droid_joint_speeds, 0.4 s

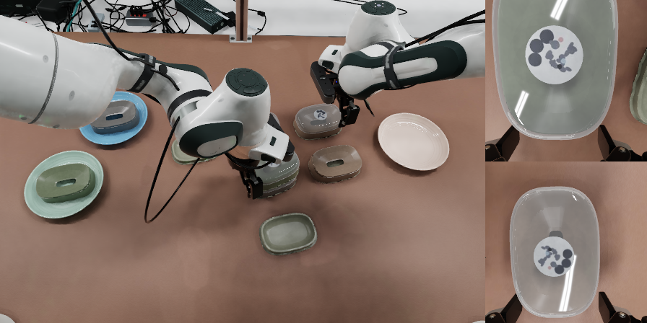R joints 7 42 16 -97 -14 136 -74, 625 -278 29, -1 1 -100, 97 24 -1, 88. L joints -35 39 -23 -101 19 135 -3, 384 -5 54, -1 -1 -100, -90 -44 1, 88. Camera 0 0 802, 51 0 -86, 1 -100 1

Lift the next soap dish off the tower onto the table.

[0.00, 0.00, 0.00, 0.00, 0.00, 0.00, 0.00, 0.00, -0.03, 0.04, 0.02, 0.07, -0.01, -0.02, 0.01, 0.00]
